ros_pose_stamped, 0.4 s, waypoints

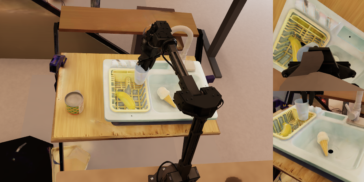R 348 95 132, -7 7 -99, 58 -81 -10, 6. Camera -219 237 752, 59 -13 -80, -3 -99 14
pose: {position: {x: 0.3479, y: 0.0950, z: 0.1322}, orientation: {x: -0.950, y: -0.307, z: 0.024, w: 0.046}}
gripper: {position: 0.0060}

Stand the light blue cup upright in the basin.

pose: {position: {x: 0.3316, y: 0.0113, z: 0.1559}, orientation: {x: -0.935, y: -0.352, z: 0.010, w: 0.044}}
gripper: {position: 0.0000}
